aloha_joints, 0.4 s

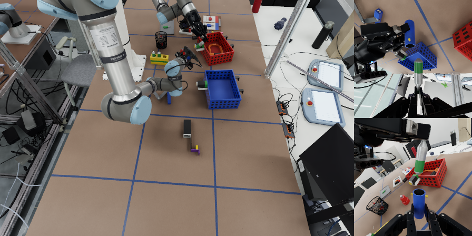R joints 26 -62 76 2 98 45, 426 -26 129, 27 85 -45, 76 -48 -45, 29. L joints -31 -126 -94 -146 -87 -224, 524 -17 267, 54 -65 -53, 63 73 -26, 9. Camera 416 -1124 1014, -3 58 -82, 100 6 1
[-0.534, -2.203, -1.637, -2.554, -1.514, -3.917, 0.10, 0.447, -1.075, 1.319, 0.037, 1.717, 0.779, 0.34]

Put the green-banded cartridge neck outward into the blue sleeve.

[-0.487, -2.204, -1.595, -2.661, -1.435, -3.945, 0.00, 0.440, -1.068, 1.306, 0.067, 1.664, 0.880, 0.00]
